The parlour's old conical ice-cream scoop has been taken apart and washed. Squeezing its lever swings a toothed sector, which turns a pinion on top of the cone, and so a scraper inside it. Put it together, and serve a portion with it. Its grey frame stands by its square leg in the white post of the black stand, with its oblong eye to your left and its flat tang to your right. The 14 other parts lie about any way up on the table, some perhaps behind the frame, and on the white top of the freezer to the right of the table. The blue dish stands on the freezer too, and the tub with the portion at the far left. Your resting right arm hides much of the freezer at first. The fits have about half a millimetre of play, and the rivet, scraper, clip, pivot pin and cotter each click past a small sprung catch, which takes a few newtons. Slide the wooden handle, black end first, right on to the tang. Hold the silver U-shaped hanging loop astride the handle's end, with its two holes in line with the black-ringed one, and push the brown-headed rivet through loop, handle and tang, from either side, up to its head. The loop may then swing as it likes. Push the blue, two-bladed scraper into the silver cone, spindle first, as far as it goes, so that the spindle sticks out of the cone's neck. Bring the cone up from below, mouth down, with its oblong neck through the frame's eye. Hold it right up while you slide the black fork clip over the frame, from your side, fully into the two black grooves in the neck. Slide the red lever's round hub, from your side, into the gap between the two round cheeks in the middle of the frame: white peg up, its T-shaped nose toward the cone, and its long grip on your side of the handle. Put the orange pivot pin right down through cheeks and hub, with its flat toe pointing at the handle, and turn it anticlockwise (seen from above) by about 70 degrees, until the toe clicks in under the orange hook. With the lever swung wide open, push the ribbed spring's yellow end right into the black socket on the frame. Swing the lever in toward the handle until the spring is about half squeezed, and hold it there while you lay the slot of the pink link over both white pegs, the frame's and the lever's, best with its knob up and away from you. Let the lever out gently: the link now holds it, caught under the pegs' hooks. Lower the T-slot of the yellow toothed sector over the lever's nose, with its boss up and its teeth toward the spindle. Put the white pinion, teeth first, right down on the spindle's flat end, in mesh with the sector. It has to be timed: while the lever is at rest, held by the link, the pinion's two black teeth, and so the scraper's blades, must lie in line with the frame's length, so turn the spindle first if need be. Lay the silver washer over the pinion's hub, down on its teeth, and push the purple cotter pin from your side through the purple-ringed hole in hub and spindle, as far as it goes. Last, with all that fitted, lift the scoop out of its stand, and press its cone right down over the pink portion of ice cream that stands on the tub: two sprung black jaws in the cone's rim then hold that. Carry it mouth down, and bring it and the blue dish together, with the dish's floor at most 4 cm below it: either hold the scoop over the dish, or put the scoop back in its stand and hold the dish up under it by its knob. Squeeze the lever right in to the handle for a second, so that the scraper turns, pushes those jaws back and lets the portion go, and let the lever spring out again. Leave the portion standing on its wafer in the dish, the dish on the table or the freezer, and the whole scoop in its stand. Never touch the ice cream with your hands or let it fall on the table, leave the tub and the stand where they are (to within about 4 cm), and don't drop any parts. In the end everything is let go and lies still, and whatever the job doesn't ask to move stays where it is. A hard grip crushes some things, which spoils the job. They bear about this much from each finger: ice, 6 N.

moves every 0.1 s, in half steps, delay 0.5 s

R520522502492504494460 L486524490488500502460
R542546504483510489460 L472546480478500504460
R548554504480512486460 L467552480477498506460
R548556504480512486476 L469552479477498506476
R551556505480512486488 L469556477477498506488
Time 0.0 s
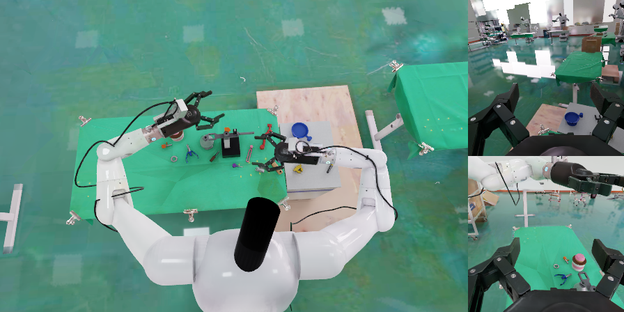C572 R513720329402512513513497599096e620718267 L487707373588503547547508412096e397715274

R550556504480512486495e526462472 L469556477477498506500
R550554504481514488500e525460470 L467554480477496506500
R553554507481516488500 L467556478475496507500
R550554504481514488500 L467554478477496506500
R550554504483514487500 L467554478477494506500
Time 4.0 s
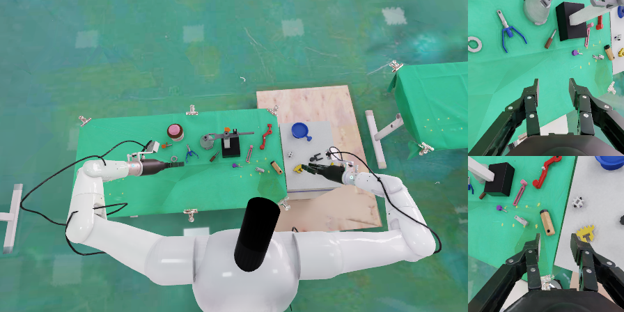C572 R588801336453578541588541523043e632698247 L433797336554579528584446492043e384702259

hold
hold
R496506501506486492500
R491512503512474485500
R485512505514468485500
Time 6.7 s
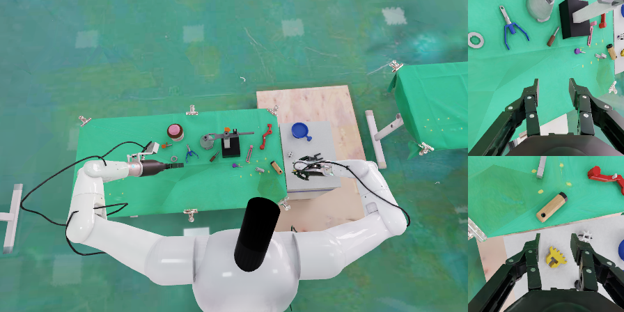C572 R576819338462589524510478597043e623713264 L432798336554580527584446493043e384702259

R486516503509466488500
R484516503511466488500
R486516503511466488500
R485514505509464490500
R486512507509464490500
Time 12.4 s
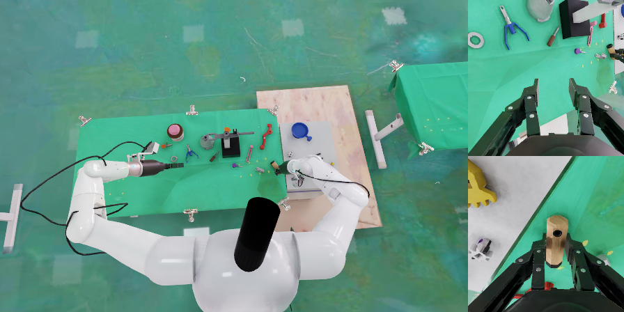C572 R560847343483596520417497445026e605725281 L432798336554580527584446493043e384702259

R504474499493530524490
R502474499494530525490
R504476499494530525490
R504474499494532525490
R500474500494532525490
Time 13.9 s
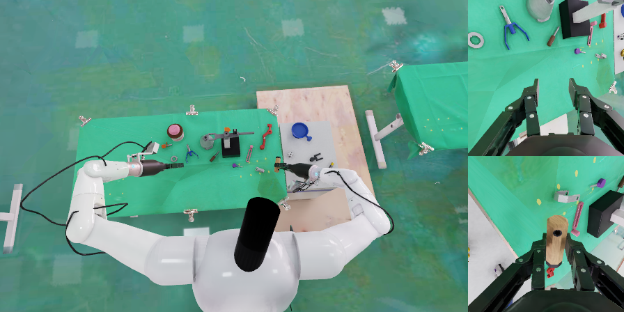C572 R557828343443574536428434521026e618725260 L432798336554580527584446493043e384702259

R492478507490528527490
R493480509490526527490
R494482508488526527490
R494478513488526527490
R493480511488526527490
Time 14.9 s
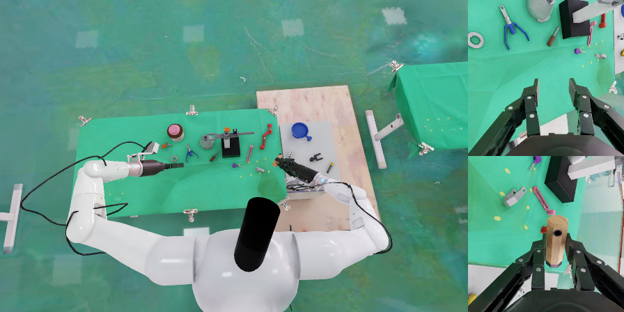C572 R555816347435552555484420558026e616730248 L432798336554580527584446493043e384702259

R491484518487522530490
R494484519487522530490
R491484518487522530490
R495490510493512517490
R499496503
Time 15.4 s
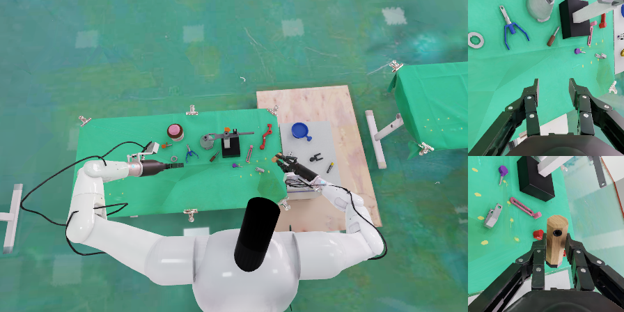C572 R553812351436542564518428567026e613734245 L432798336554580527584446493043e384702259

hold
R501498504
hold
hold
hold
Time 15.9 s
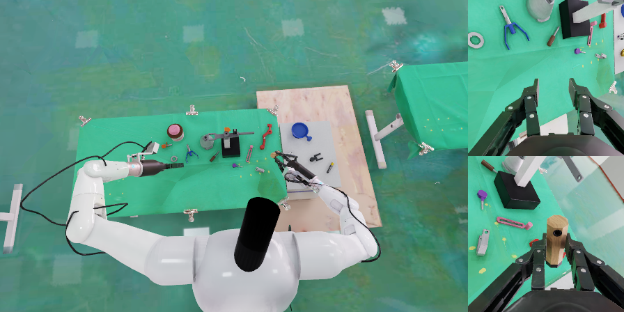C572 R552810354437536569539439568026e610737243 L432798336554580527584446493043e384702259

hold
R496492508495508515490
R495488515488518527490
R491488518485520531490
R491492518485518531490
R493490517487518530490
R491490518486518533490
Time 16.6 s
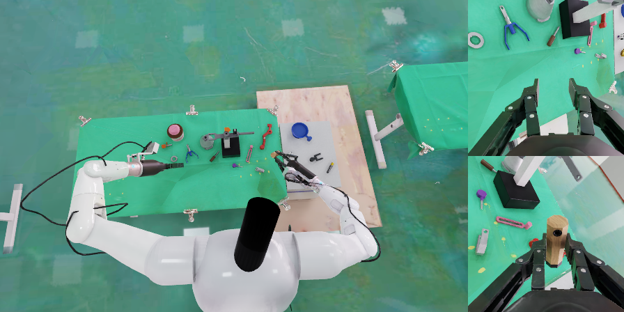C572 R552809355437535570543441568026e610738243 L432798336554580527584446493043e384702259

R491492518486516533490
R492494520486516533490
R488490521486516533490
R487492517486514533490
R489494517486514533490
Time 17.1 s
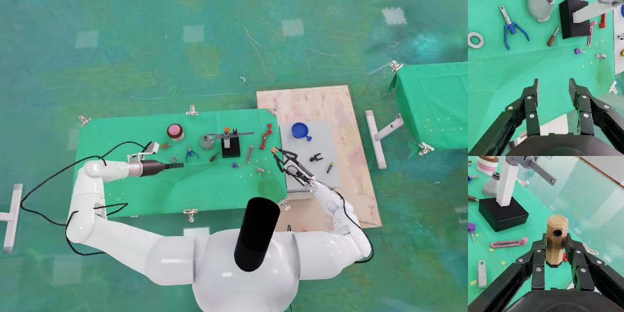C572 R550805360441527576569466565026e605742243 L432798336554580527584446493043e384702259

R490494519486514533490
R490496519486512533490
R491498518484512533490
R487494517487512534490
R487494517486512533490
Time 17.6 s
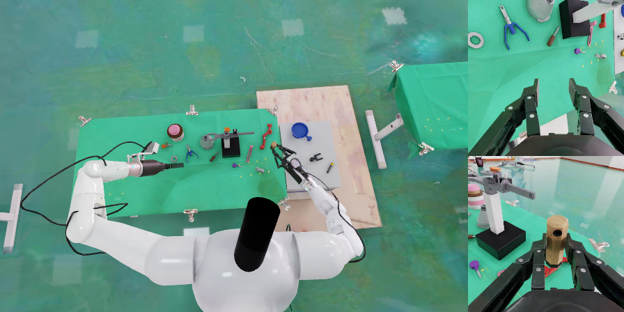C572 R549803365446520582583497556026e600745244 L432798336554580527584446493043e384702259

R487496517485512535490
R489496517487510534490
R488500515487510534490
R486494515487510534490
R486496514487508534490
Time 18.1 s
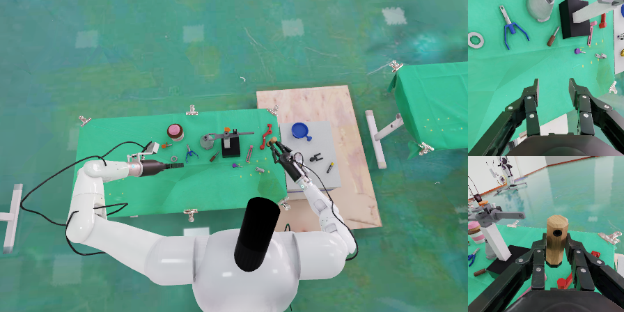C572 R547801370450515586585530544026e595748245 L432798336554580527584446493043e384702259

R490500514487508534490
R490498514487508534490
R488496513487508534490
R488498513487508534490
R489500512487508534490
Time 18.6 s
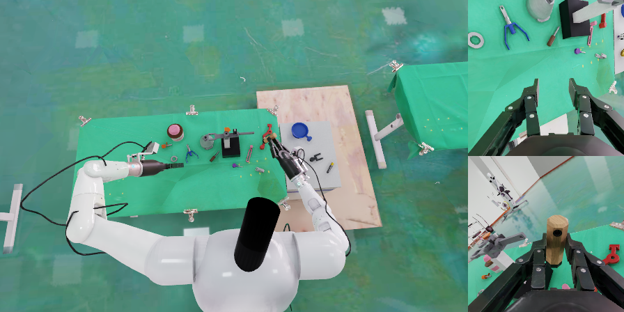C572 R545800374455510589574560531026e591751247 L432798336554580527584446493043e384702259

R489500510487508534490
R488500508487506536490
R490502508487506536490
R490498508489506536490
R487498507489506536490
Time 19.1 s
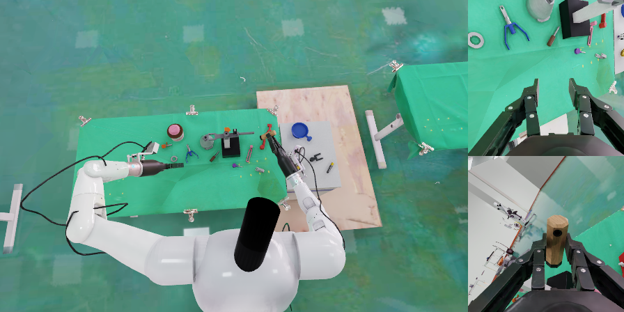C572 R544799378459507591552584517026e586752249 L432798336554580527584446493043e384702259

R487500507489504536490
R487498505491506535490
R485496505493510534490
R486498503497506520490
R494502500498502507490
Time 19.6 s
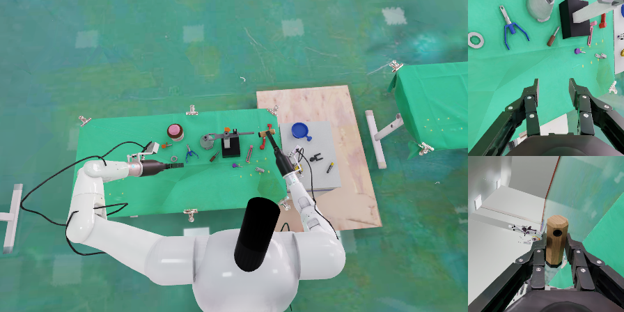C572 R542799380463504593522598504026e581754252 L432798336554580527584446493043e384702259

hold
hold
hold
hold
R496502499
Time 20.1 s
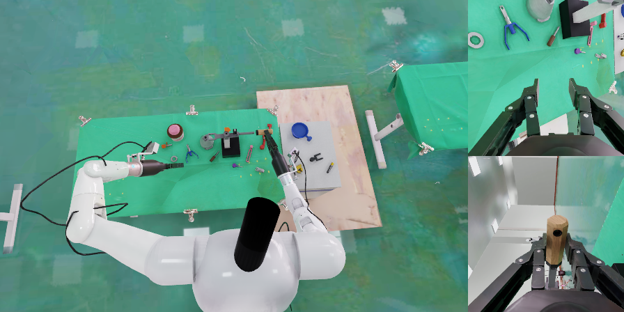C572 R540798381467502594500600498026e575755253 L432798336554580527584446493043e384702259

R491502499
R489502498
R490502497
R493502498
R496500499
R496500499
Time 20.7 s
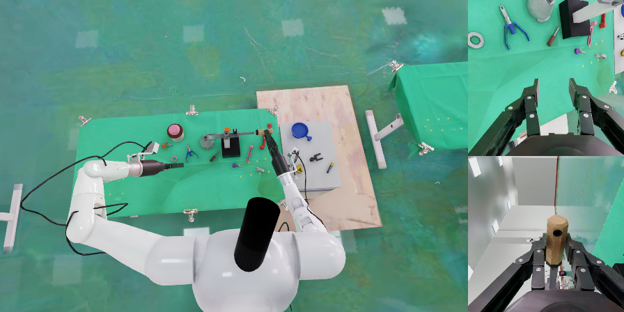C572 R539798381467502595500600498026e575755253 L432798336554580527584446493043e384702259

R496500499
R496502499
R494502500
R492500501
R492498501e505498502
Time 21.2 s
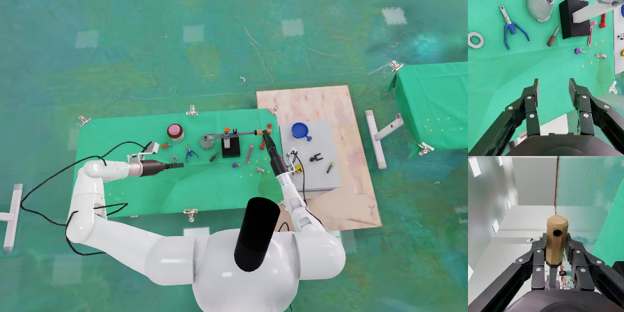C572 R538798381467502595500600498026e574756253 L432798336554580527584446493043e384702259

R493498498e508498504
R495500498
hold
hold
hold
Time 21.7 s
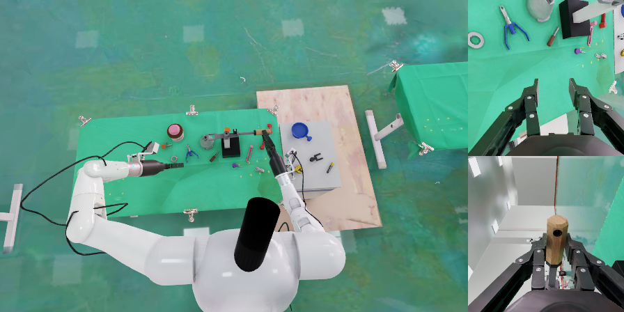C572 R537799381468502595499600498026e574756253 L432798336554580527584446493043e384702259

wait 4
R487500500
R474500499
R465498497
R467500497
R470500498
R470500498
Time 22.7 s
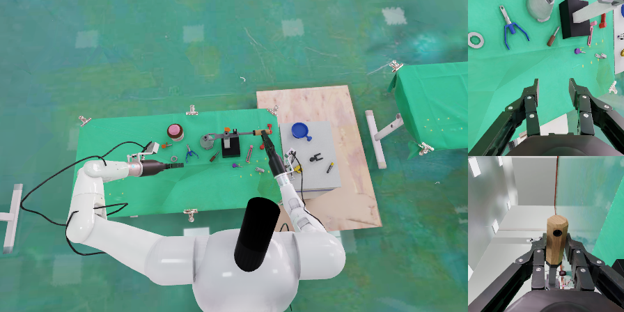C572 R536799381468502595500600498026e574756252 L432798336554580527584446493043e384702259

R468500499
R470500498
R480500498e498500501
R485500499e501500502
R481500500500498500490
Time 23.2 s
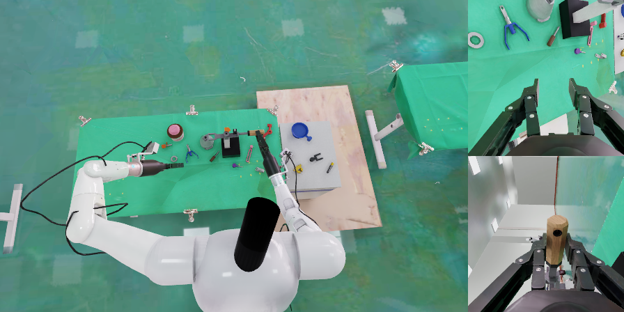C572 R527799380467502594500600498026e571756251 L432798336554580527584446493043e384702259

R478500499
R485498499
R485500499
R485500499
R482500498
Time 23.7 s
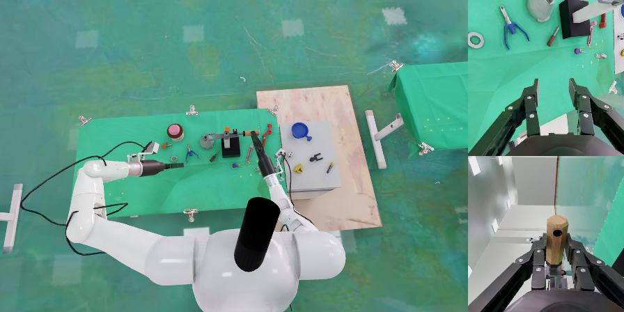C572 R522799380467502594500600498026e568757251 L432798336554580527584446493043e384702259

R487500498
R489500500
R494500500
hold
hold
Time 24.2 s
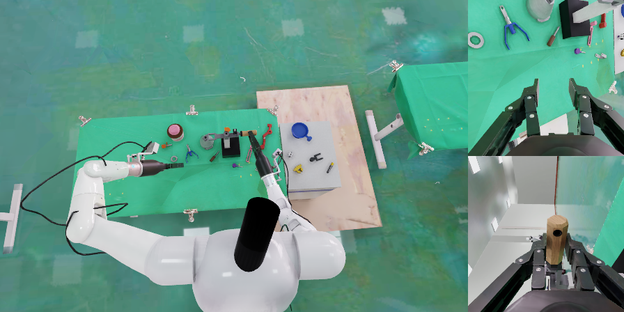C572 R519799380467502594500600498026e567757251 L432798336554580527584446493043e384702259

hold
R500500500500500500514
R498500501500500500510
R498500501500500500507
hold
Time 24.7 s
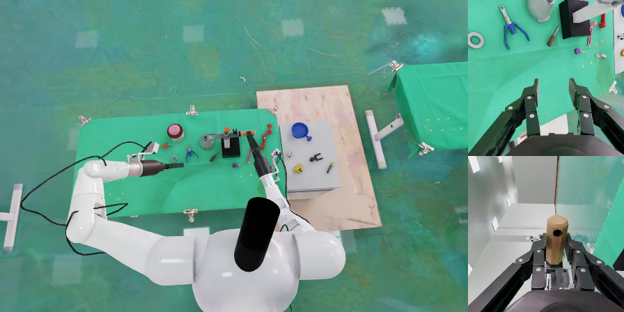C572 R517799380467502594500600498026e566757251 L432798336554580527584446493043e384702259

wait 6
R503500490
R507500483
R512502468
R517502458
R514504467505496485500
R511506483511490471500
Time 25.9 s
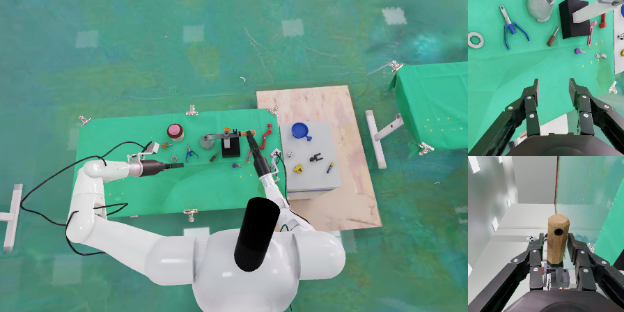C572 R517798379467501594500600499034e566757250 L432798336554580527584446493043e384702259

R507500491513486466500e541492515
R506498492513486466500
R507500491514486467495
R505500490514484467495
R505502490514484467500
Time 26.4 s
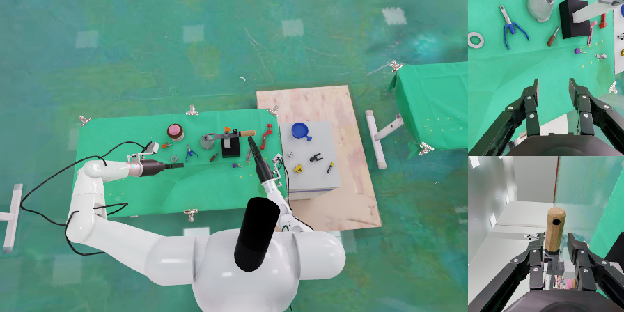C572 R520799372464502593510599502034e571757246 L432798336554580527584446493043e384702259

R507504489514484467500
R504504488514484467500
R506506487514484467500
R506506487514482467500
R507506489516482467500
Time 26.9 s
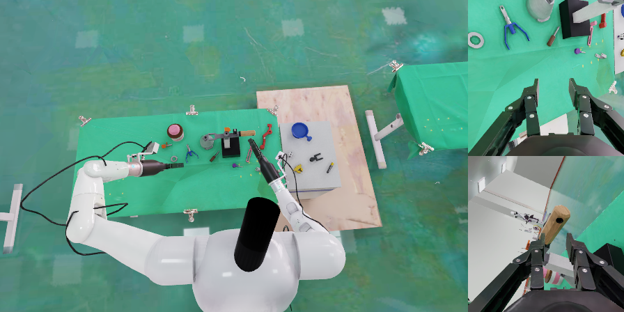C572 R521800370453503588538591517030e580754249 L432798336554580527584446493043e384702259

R509508488516482467500
R506508487515482469500
R506508487515482469500
R506508487515482469500
R505510485515482469500
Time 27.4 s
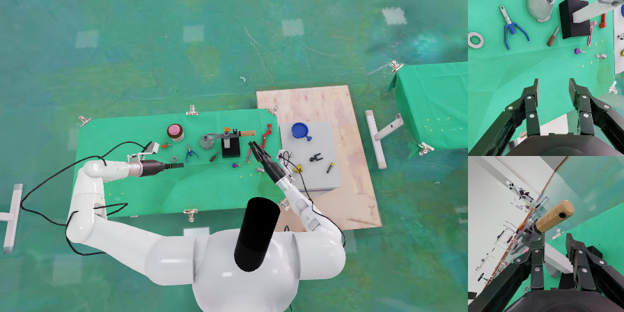C572 R522801367442508581559572535030e588751253 L432798336554580527584446493043e384702259

R505512485515480469500
R505512485515480469500
R506510487515480469500
R505512485515480469500
R508514487515480469500
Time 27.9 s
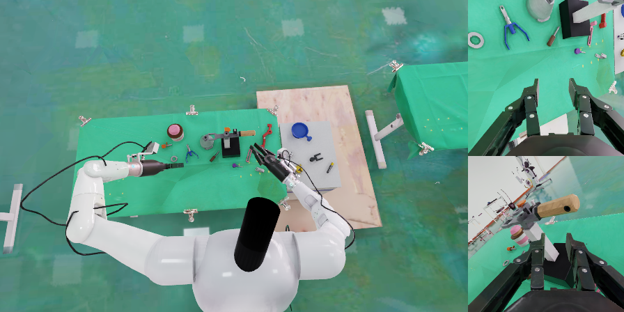C572 R523804364433515573569548554030e595746257 L432798336554580527584446493043e384702259

R508514487515478469500
R508514487515478471500
R508512487515478471500
R505514483513476472500
R507514485516476473500
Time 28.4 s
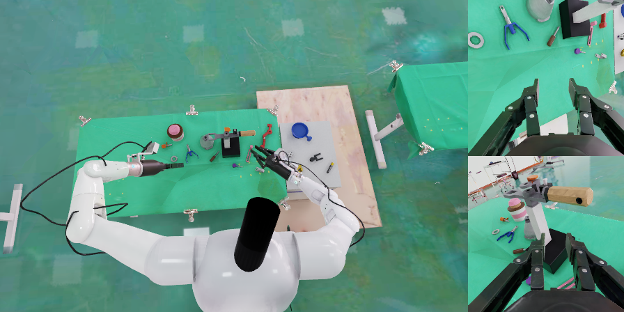C572 R524807360426526563567520571030e601741261 L432798336554580527584446493043e384702259

R508514487516476473500
R505516483514476474500
R506514487516476473500
R506514487515478476500
R507512489512480479500
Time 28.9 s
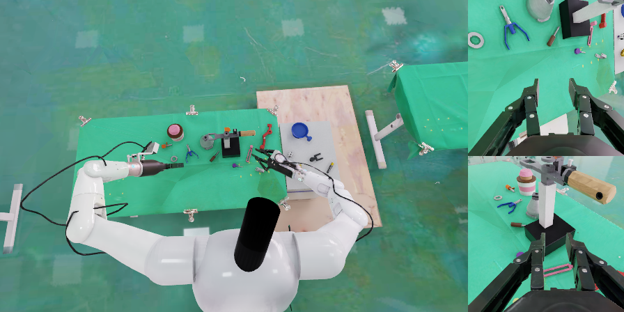C572 R526811357423537552553493585030e606735266 L432798336554580527584446493043e384702259

R505510490509484484500
R506508492511482483500
R504510488511480483500
R503508490510482486500
R502506493504492492500
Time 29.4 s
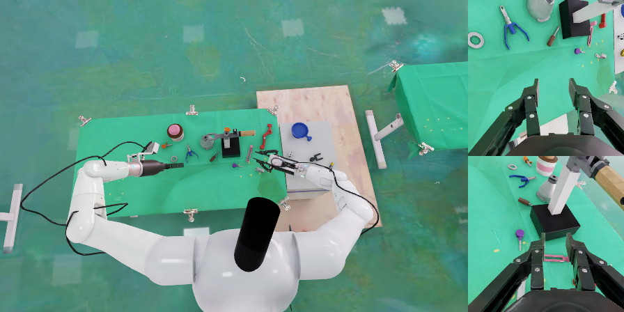C572 R527815353423548541531472591030e609730271 L432798336554580527584446493043e384702259

R501502496
R501500496
R502502495
R501504496
R501504496
